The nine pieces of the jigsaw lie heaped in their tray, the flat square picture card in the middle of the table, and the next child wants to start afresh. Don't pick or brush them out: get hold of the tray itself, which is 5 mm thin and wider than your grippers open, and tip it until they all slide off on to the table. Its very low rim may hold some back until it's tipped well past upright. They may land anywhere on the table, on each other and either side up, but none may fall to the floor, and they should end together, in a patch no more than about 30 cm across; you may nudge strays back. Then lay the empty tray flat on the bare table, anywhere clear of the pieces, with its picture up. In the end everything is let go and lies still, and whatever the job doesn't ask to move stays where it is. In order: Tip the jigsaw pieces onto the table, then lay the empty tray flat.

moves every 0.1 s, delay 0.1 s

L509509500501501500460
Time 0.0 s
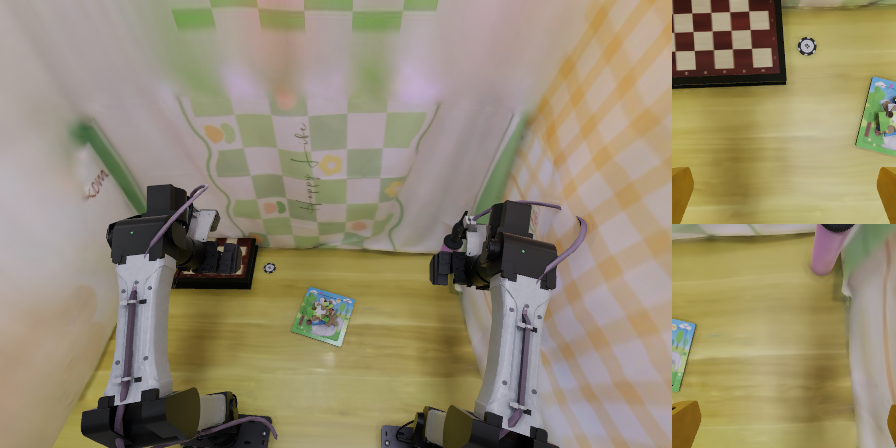C549 R564650347502589545600501493094 L427649355503588547600499495094

L519518500503502500460
L527525498505503500460
L529524495506503500475
L527524495506502500487
L526525496506502500500
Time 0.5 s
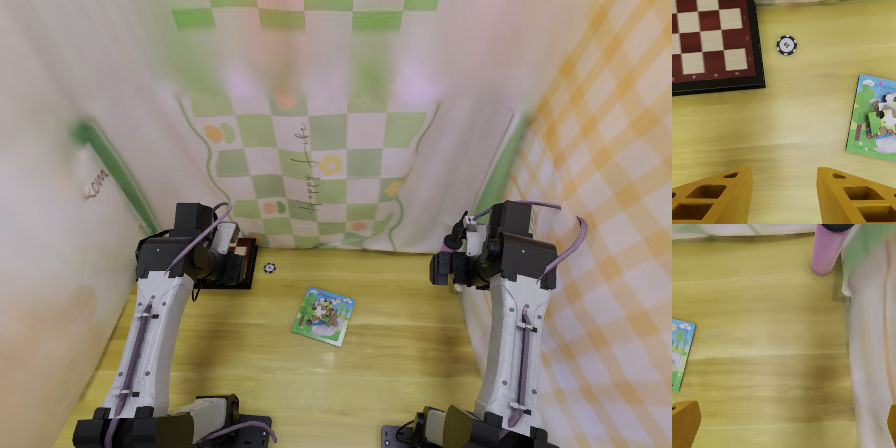C549 R564650347502589545600501493094 L438661356508586551599498488030

L525527497505501500500
L524527497505501500500
L523528497506501500500
L522529497506501500500
L521529497506501500500
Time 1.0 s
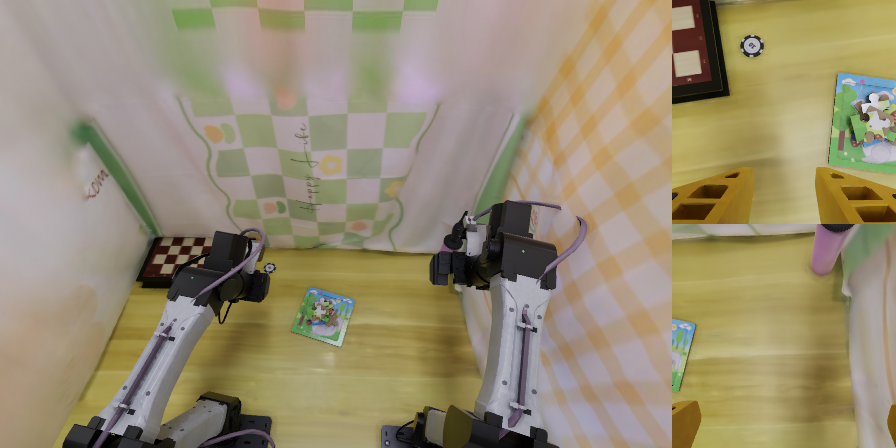C549 R564650347502589545600501493094 L450675355512582556598498482030

L520529498506501500500
L520531498506501500500
L519530498506501500500
L517531498505501500500
L516532499506501500500
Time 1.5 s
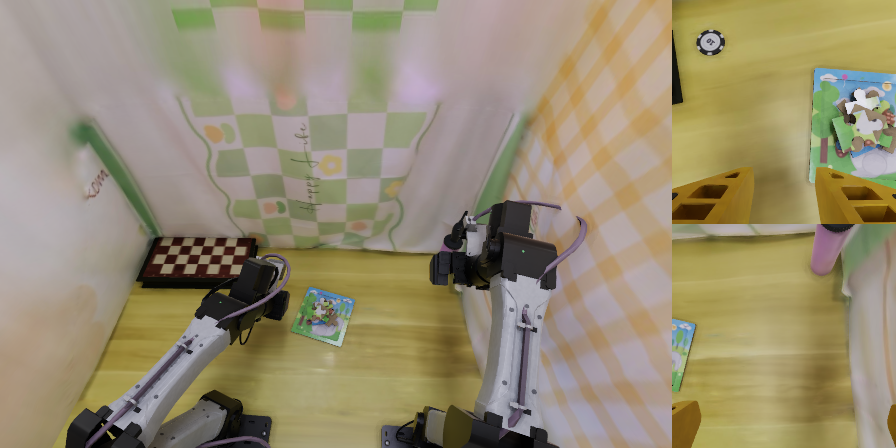C549 R564650347502589545600501493094 L460690354516578561597498477030

L515533499506502501500
L513536498505502501500
L510535498503502502500
L508532498502501502500
L507526499503501502500
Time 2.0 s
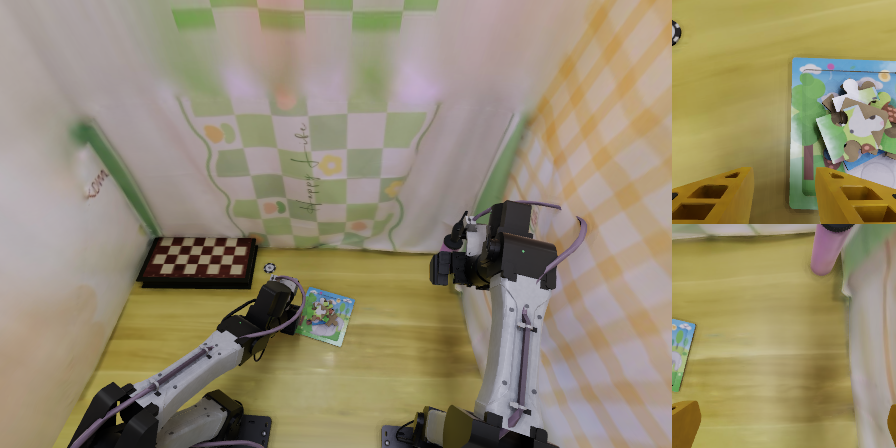C549 R564650347502589545600501493094 L467704354520573565596499472030

L505521499
L502517499
L501513500502500501500
L502510500
L502509500
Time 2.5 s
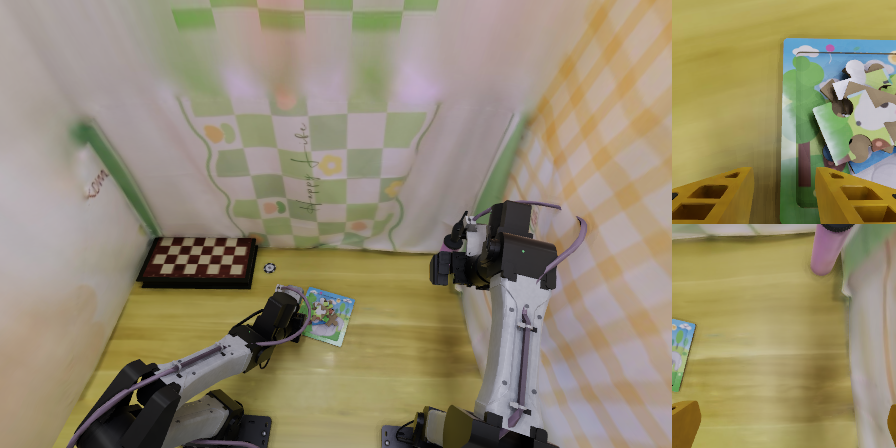C549 R564650347502589545600501493094 L468712353520572567596499471030

L502508500
L502507500502501501500
L502507500
L501506500
L501503500
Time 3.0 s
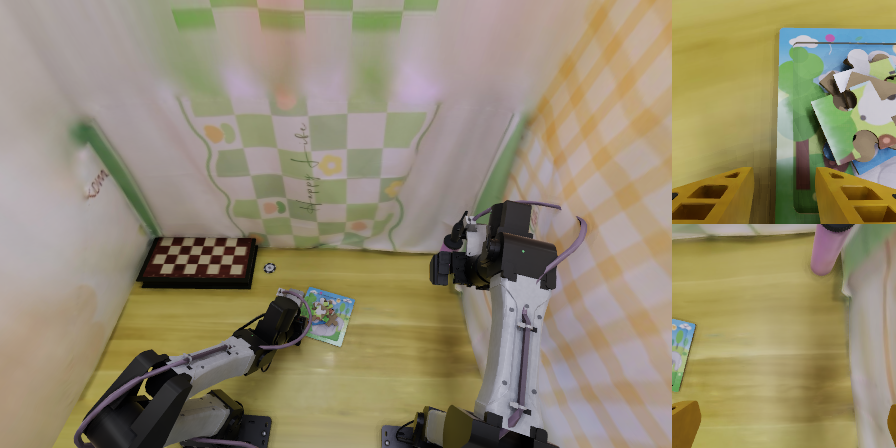C549 R564650347502589545600501493094 L469715353521571567596499471030

hold
L501499501
hold
hold
hold
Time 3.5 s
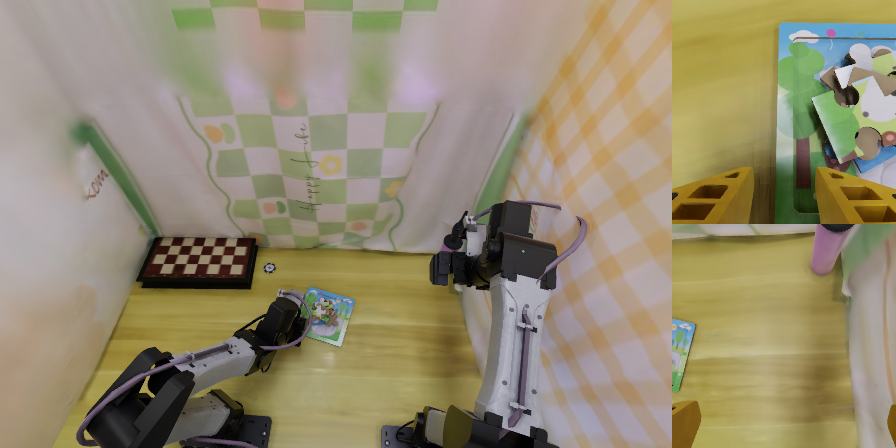C549 R564650347502589545600501493094 L469716353521571567596499471030

hold
hold
hold
hold
hold
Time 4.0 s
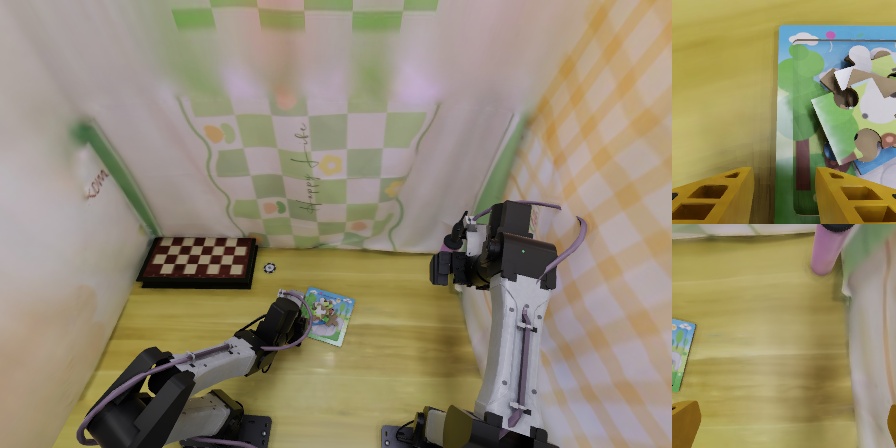C549 R564650347502589545600501493094 L469716353521571568596500471030

L500503500499500501500
L499506500
L499504500
L498505500498501501500
L498506500
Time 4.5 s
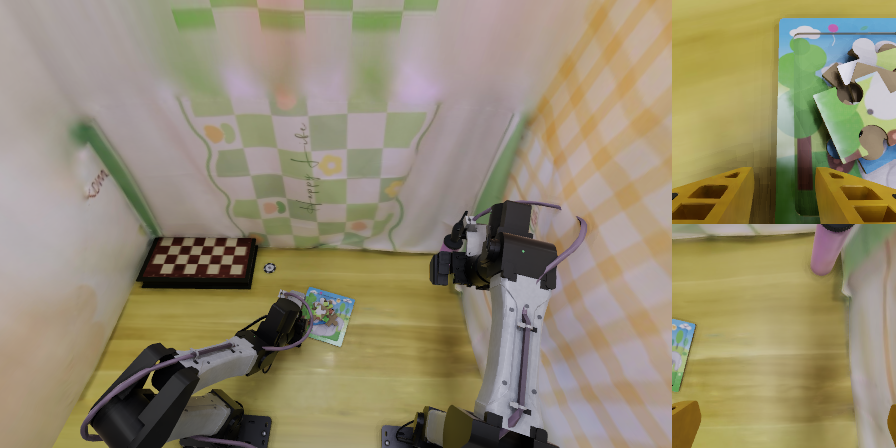C549 R564650347502589545600501493094 L469717353520572567595501470030

L498505500
L499505500
L500507500
L499508500
L499509499
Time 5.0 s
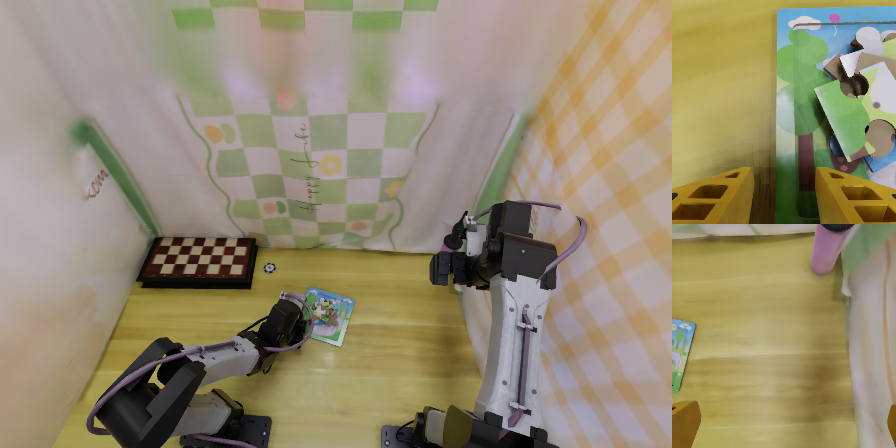C549 R564650347502589545600501493094 L469720353519572566595503469030

L500508500
L499508500
L499509499
L498512498
L497513496496500501500
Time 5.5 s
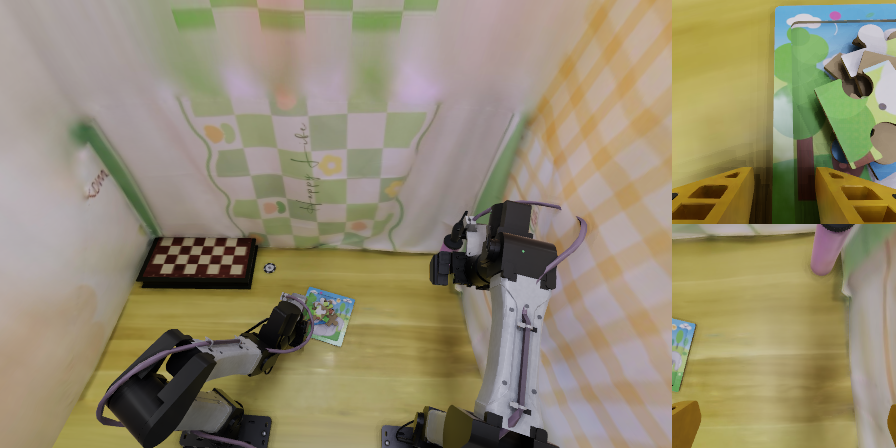C549 R564650347502589545600501493094 L470721355521570569595502469030

L496516494495500501500
L500500500500500500500
L500500500
hold
L498501499
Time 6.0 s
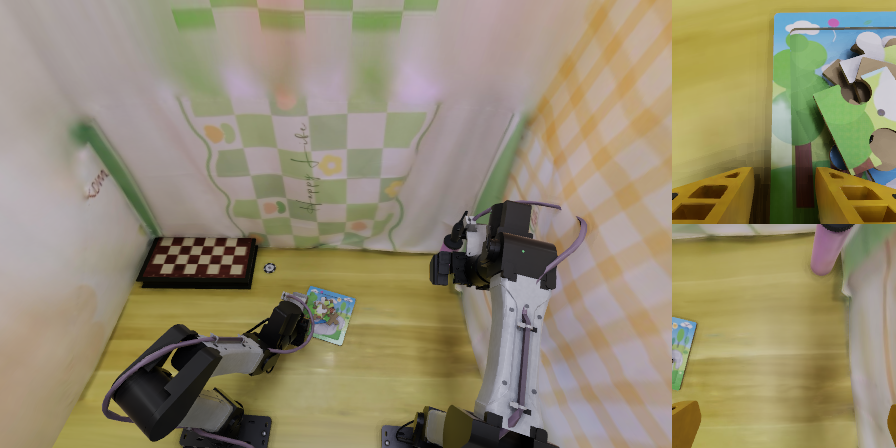C549 R564650347502589545600501493094 L470721356522569569595501469030

L498501499499500500492
L498501500499499500492
L498501499499499500484
L498501499499499500486
L498501499499499500489
L498501499499500500492
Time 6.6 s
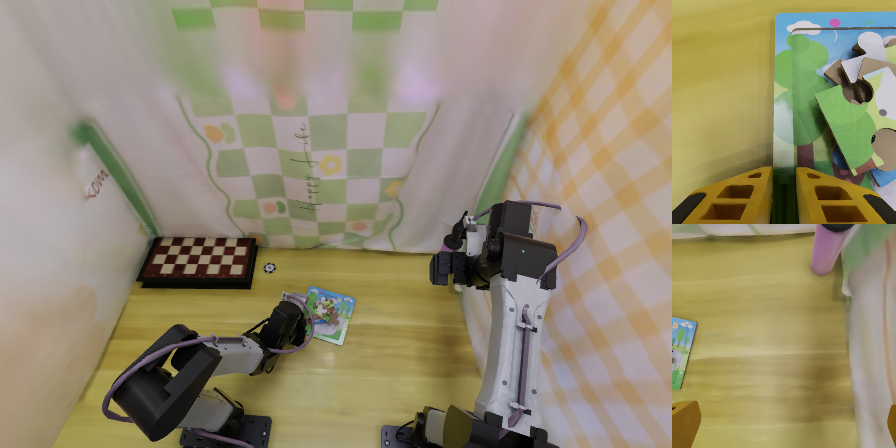C549 R564650347502589545600501493094 L470721356521569570595501469010

L498501499499500500492
L498501499499500500495
L498501499
L498501499
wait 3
L501494501500502502491
L501488504501504504491
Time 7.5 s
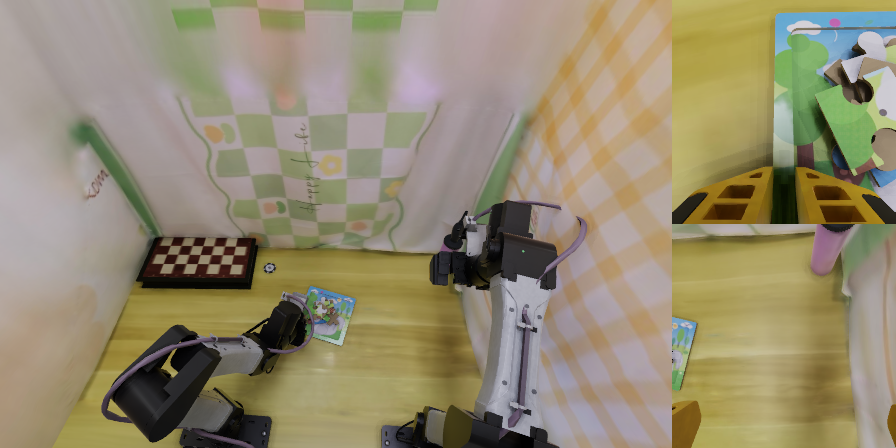C549 R564650347502589545600501493094 L470721355521569569595501469010

L505477512503507508491
L509468519506511512491
L515463526509515515491
L519459531512517517491
L523458535515517517491
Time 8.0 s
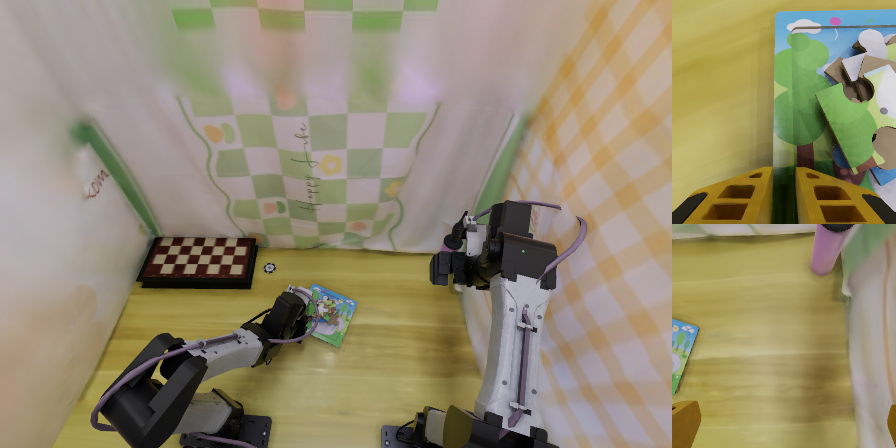C549 R564650347502589545600501493094 L472714358519572566589516457010

L527457537516517517491
L530460535516517517491
L532461533517516516491
L532463531517516516491
L533462529518516515491
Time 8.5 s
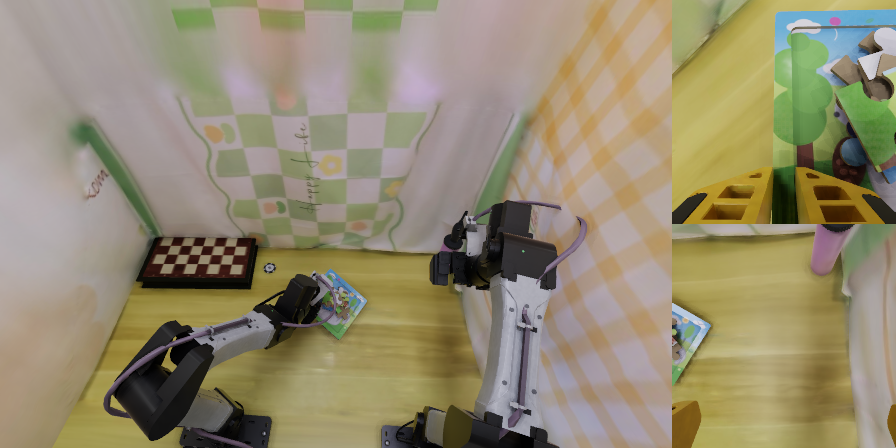C549 R564650347502589545600501493094 L481705367520567572571541442010

L534461527519516514491
L534462523520516514491
L532464518520516513491
L530466513520515513491
L528467509520515513491
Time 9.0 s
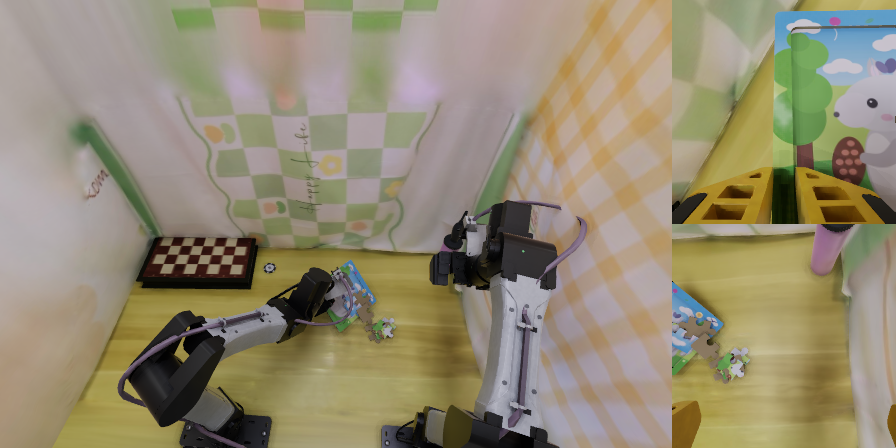C549 R564650347502589545600501493094 L492697372526555579547565440010

L527468506520515512491
L525470502520515512491
L523474498520515511491
L521480492520515511491
L518483489519515512491
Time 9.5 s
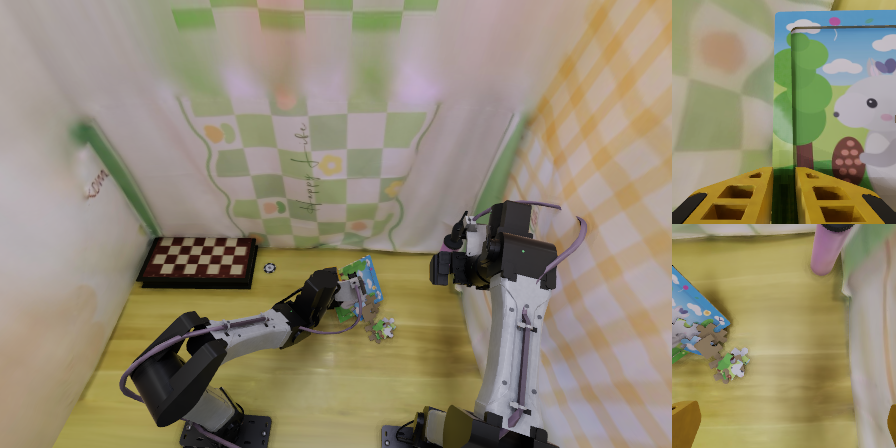C549 R564650347502589545600501493094 L501688371537538585526584452010

L518483487519516511491
L519480486519517510491
L521478483520518509491
L522477481520519509491
L522476480520519508491
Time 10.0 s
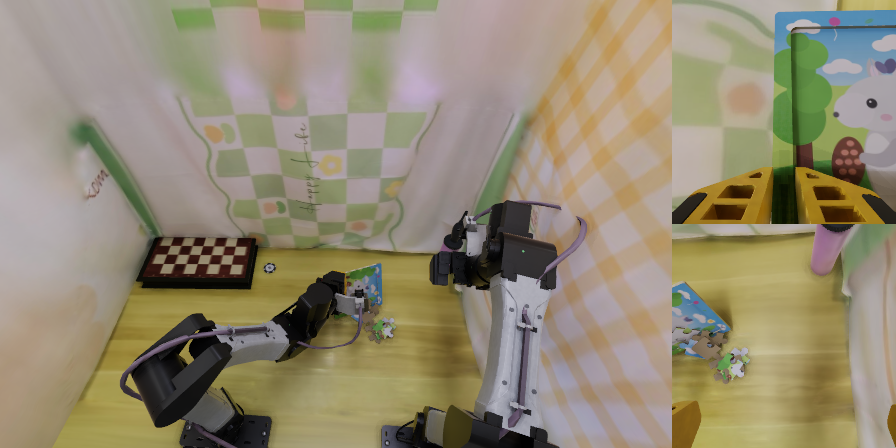C549 R564650347502589545600501493094 L506685366549524584504595470010

L521476479520519508491
L520476477520519507491
L519477475521520507491
L518477474521520506491
L517479473522520506491
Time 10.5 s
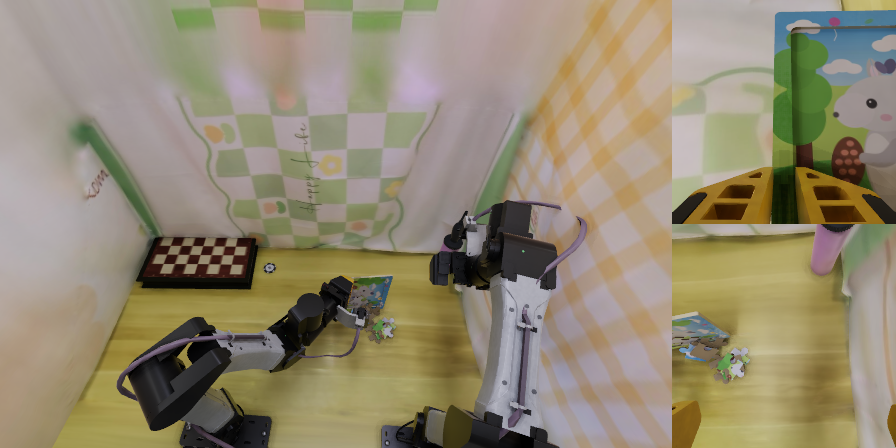C549 R564650347502589545600501493094 L510681358564512576489599494010

L515480472522519505491
L514481471522519505491
L512485478516514504491
L510486479515513503491
L508484480516512501491
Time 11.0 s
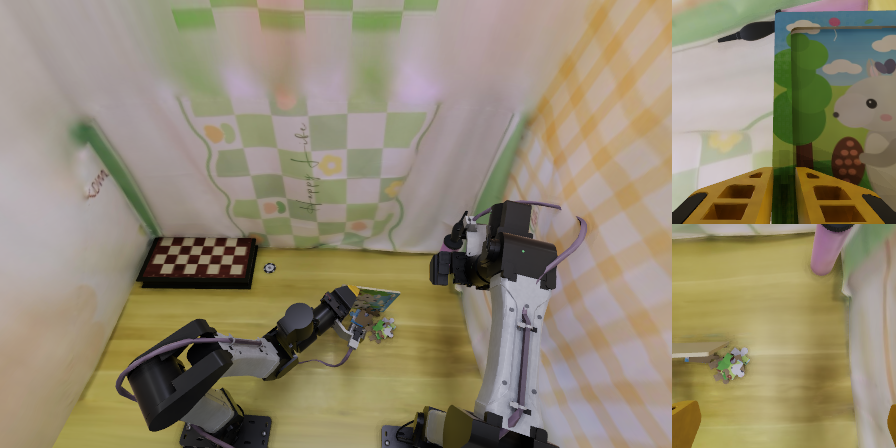C549 R564650347502589545600501493094 L512679350576502565482597518010

L507484480516512500491
L506488485511510500491
L505493488509508500491
L504493488509508500491
L503494489509508500491
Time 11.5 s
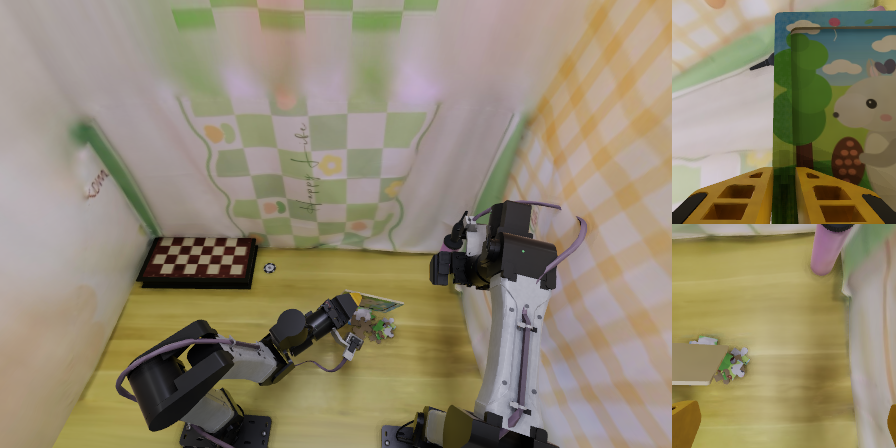C549 R564650347502589545600501493094 L513676344583494556483592535010

L503496489509507501491
L503496489509507500491
L503496492507505500491
L503497496504504499491
L502496498502503499491
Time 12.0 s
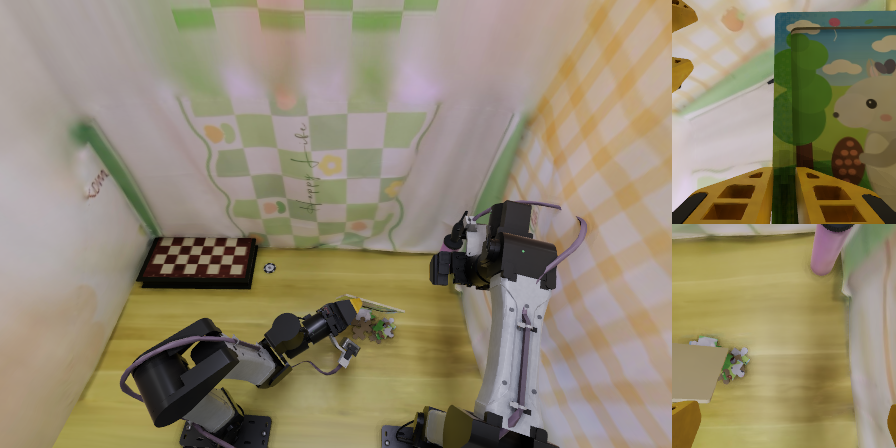C549 R564650347502589545600501493094 L513676341586491550484588544010

L502495499
L502495499
L501494499501501497491
L501493500501501497491
L501493500501501497491
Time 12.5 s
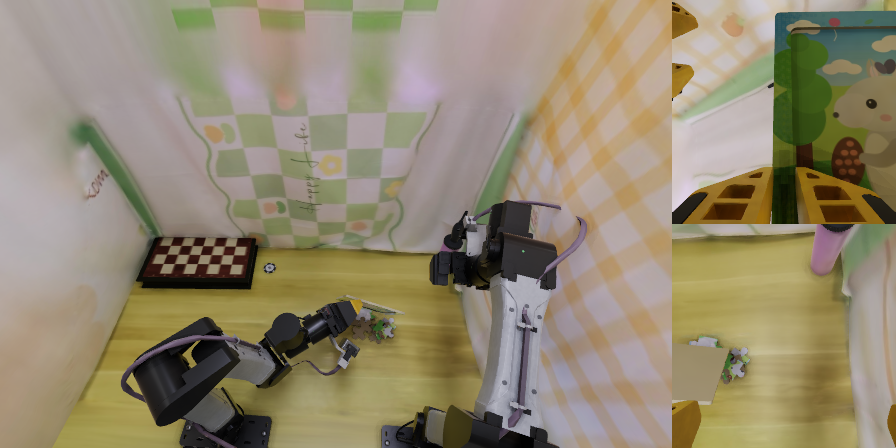C549 R564650347502589545600501493094 L513677340587491549484588545010

L501493500501501497491
L501493500501501497491
L501494500501501497491
L501494500
L502494500
L502495500
L502495500
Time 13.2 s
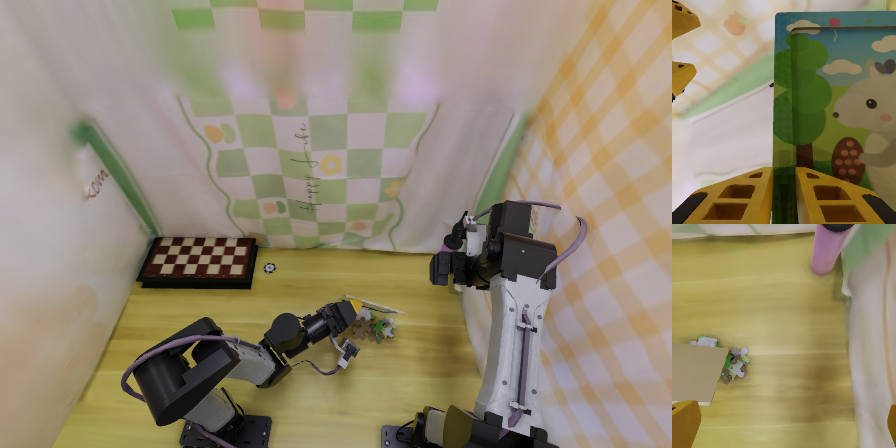C549 R564650347502589545600501493094 L513676340587491549484588545010

L502495500
L502495500
L502494500
L501495500
L501496500
L501496500
L501496500
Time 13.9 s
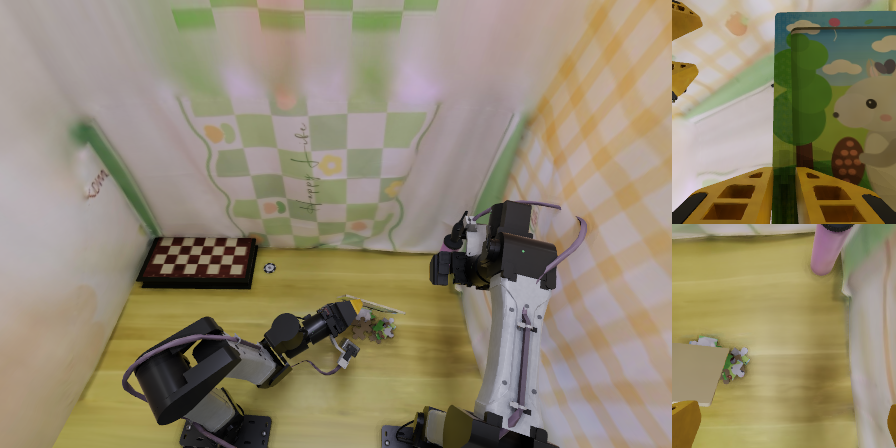C549 R564650347502589545600501493094 L513676340587490548485588546010

L501497500
L501496500
L501497500
L494497505495498496491
L487497510491496494491
L479498515485493490491
L473496517482491487491
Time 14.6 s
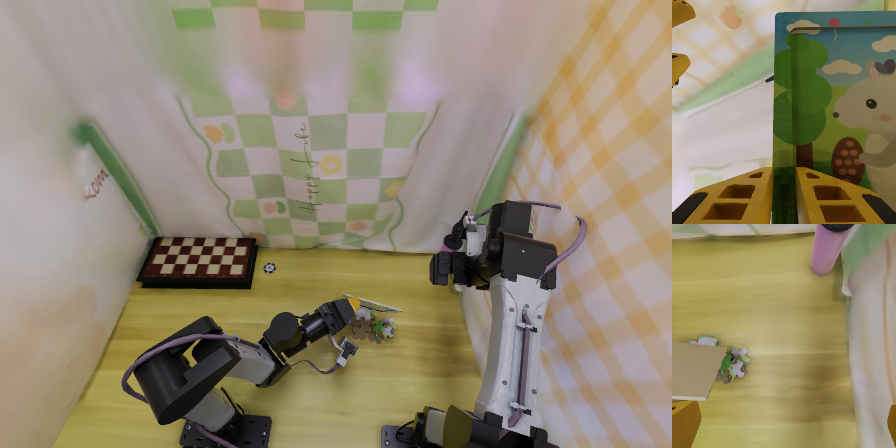C549 R564650347502589545600501493094 L510677343585492552485591539010

L471495519480490485491
L469496521479489484491
L469495521478489483491
L469494520478488483491
L470490519479488482491
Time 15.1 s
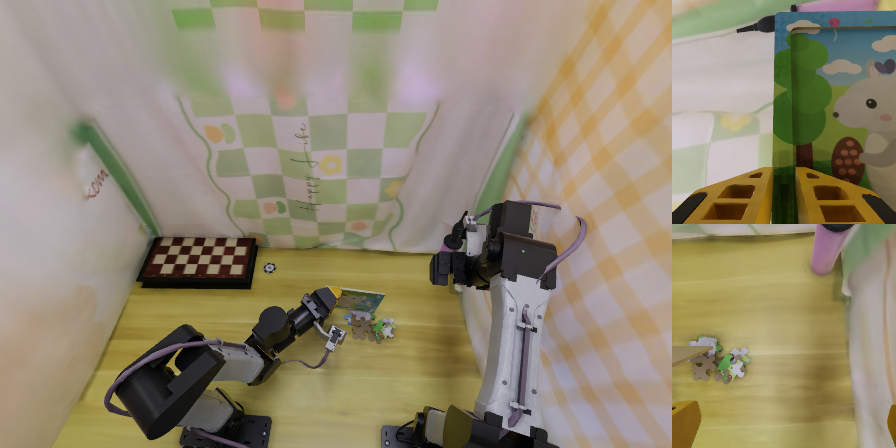C549 R564650347502589545600501493094 L499679351576498565493599511010

L470487519480488482491
L470487519480488482491
L471485520482488481491
L473482521484488480491
L475481521484488481491
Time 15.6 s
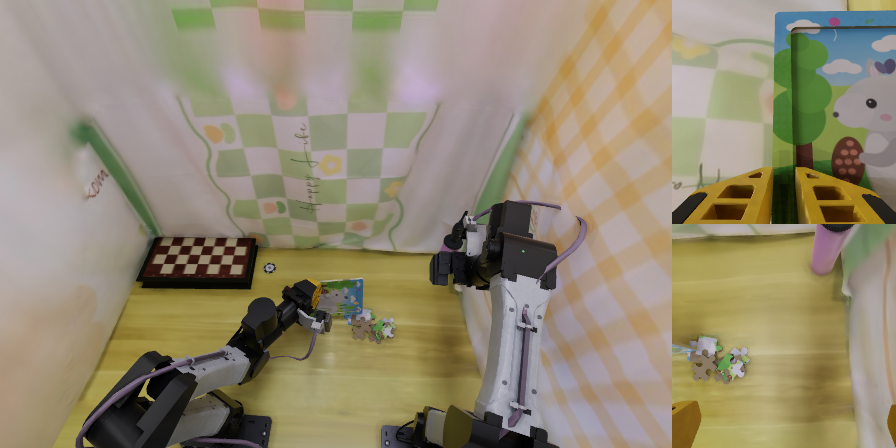C549 R564650347502589545600501493094 L486682358564511576508598480010

L477481520484488481491
L478480520486488481491
L478483520486488481491
L478487519486489481491
L480489518486489481491
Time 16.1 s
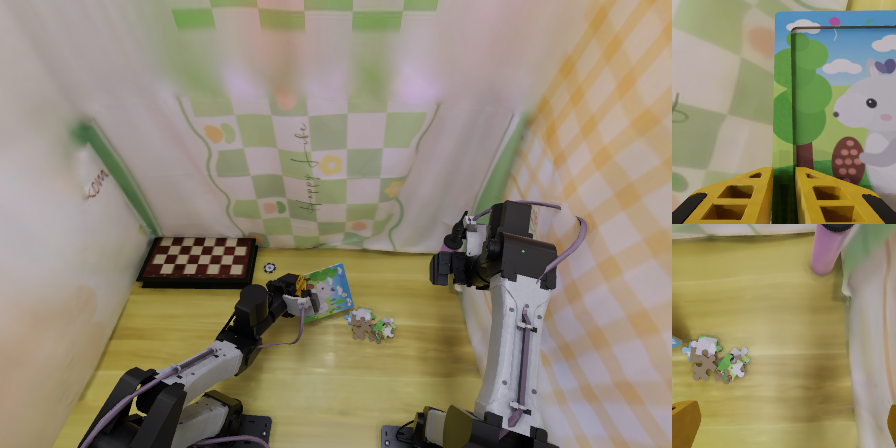C549 R564650347502589545600501493094 L475685365551525582528586457010

L482490517486490481491
L483493516485490482491
L484498516484490482491
L485501516484490482491
L486502516485490482491
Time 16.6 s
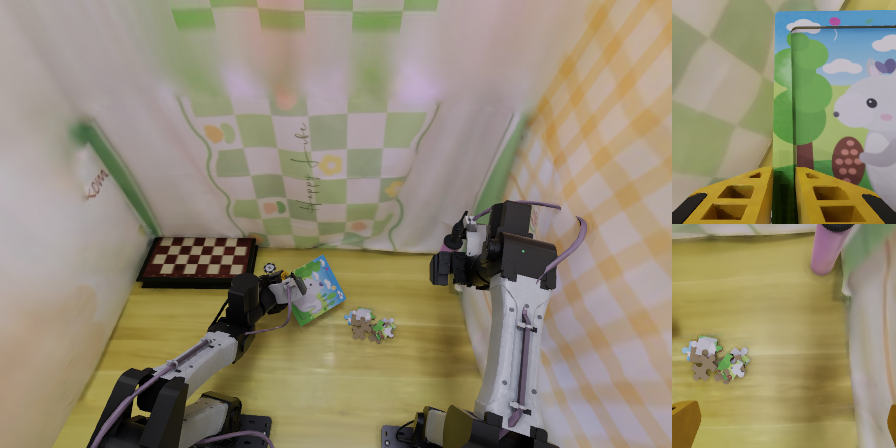C549 R564650347502589545600501493094 L465691370543539582549566443010

L486504515485490483491
L487505514485490483491
L488507513485490483491
L489508513485490483491
L491510512484490484491
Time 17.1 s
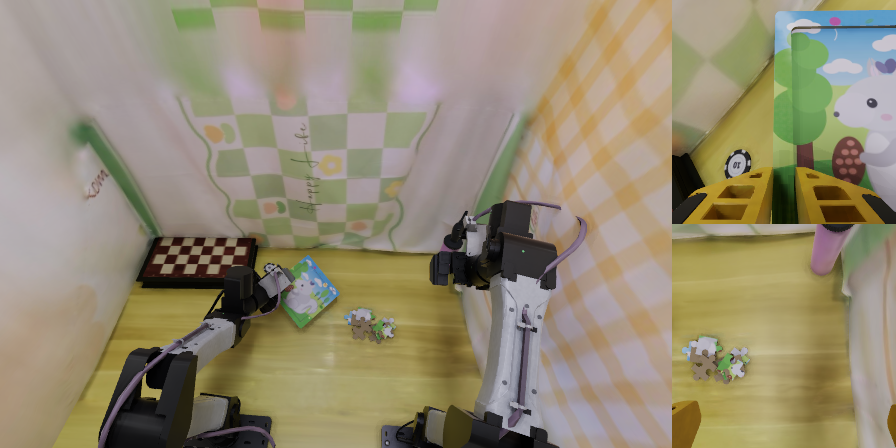C549 R564650347502589545600501493094 L457701373537554575567540438010

L492511512484490484491
L493515512485490484491
L494517511487490485491
L497513509490492488491
L500509509493494490491
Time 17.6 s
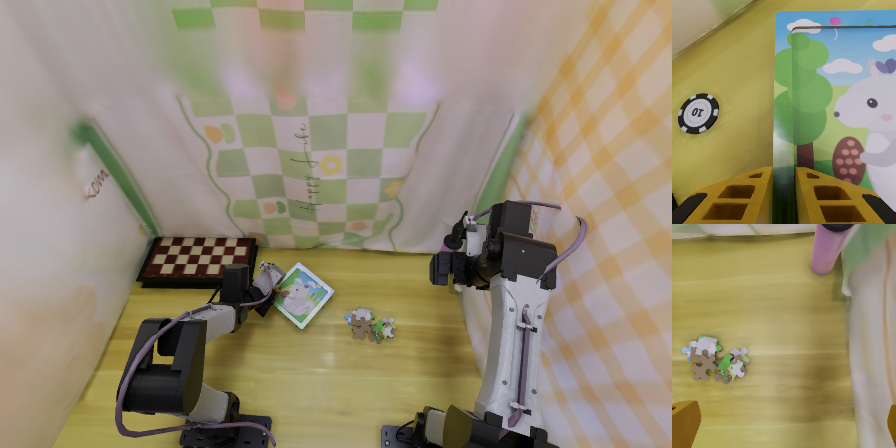C549 R564650347502589545600501493094 L452714374536567565580514441010

L501504511496495491491
L501504511496496492491
L501501511498496493491
L501498512499497493491
L501499512499497495491
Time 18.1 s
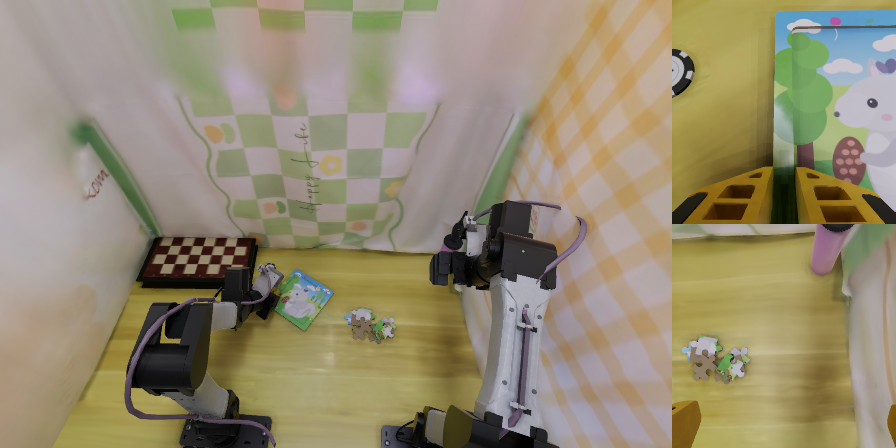C549 R564650347502589545600501493094 L451720374537570560583503445010

L500498511500498496491
L500499511501498497491
L499501510
L499503508
L499502506
